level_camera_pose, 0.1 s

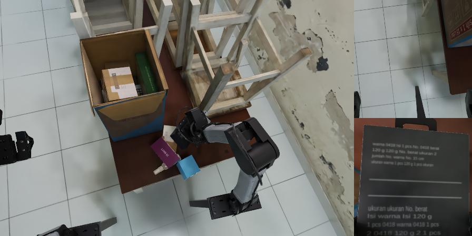R 156 953 323, -17 93 32, 76 33 -57, 92. L -375 578 143, -10 89 45, 98 0 20, 98. Camera 1082, 10 92 38, 99 -11 0
R539738331483593532576533443092 L406645286490589545598500520098

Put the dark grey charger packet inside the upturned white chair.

R541738330486594532576531443087
